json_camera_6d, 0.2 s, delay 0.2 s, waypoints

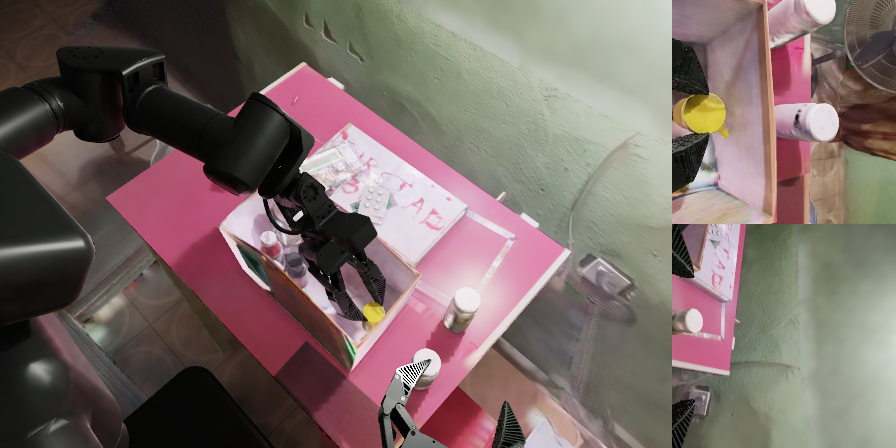R 163 177 629, 47 -59 65, 87 44 -23, 95. L 57 142 862, 47 77 43, -69 63 -35, 32. Camera 876, -1 -51 -86
{"right": {"position": [0.163, 0.177, 0.629], "rotation": [0.154, -0.672, -0.724, 0.868, 0.443, -0.226], "gripper": 0.095}, "left": {"position": [0.057, 0.142, 0.862], "rotation": [0.542, 0.135, -0.829, -0.693, 0.629, -0.351], "gripper": 0.032}}

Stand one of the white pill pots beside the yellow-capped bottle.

{"right": {"position": [0.163, 0.177, 0.629], "rotation": [0.154, -0.672, -0.724, 0.868, 0.443, -0.226], "gripper": 0.095}, "left": {"position": [0.052, 0.138, 0.860], "rotation": [0.544, 0.138, -0.827, -0.692, 0.631, -0.350], "gripper": 0.037}}
